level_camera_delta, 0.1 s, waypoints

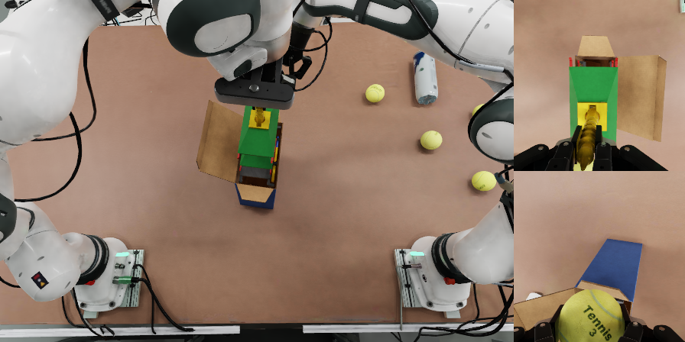R 38 710 528, -34 86 -39, 94 31 -12, 62. L -2 546 356, -1 100 0, -99 -1 13, 19. Camera 1039, -1 94 35, 100 1 0

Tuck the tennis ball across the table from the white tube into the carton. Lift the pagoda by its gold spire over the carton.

R493524465500501499460 L495496497500502499481
